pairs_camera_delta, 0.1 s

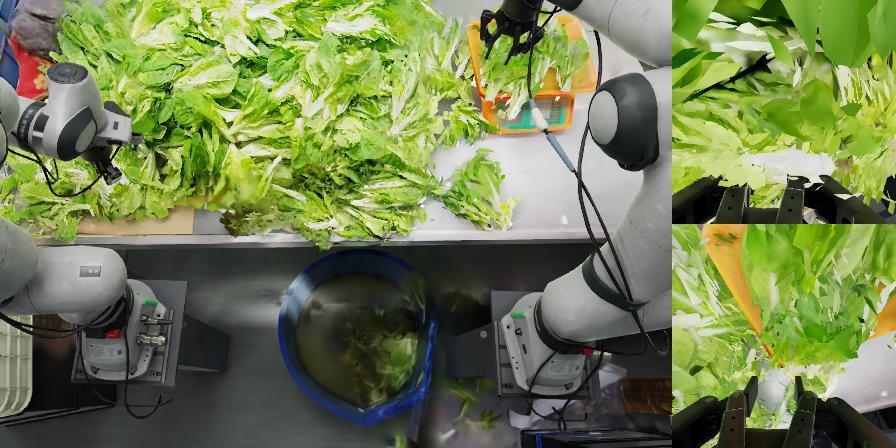R 369 -382 1158, -11 55 83, 93 35 -11, 43. L -560 -112 1238, -18 48 86, 71 67 -22, 32. Camera 1193, 0 -31 -95

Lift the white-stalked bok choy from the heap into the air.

R: position x=+1 y=-1 z=-5 rotation rx=-0.1 ry=+0.2 rz=-0.1 grip=-1 | L: position x=+0 y=+0 z=+2 rotation rx=+0.1 ry=+0.0 rz=-0.1 grip=-1
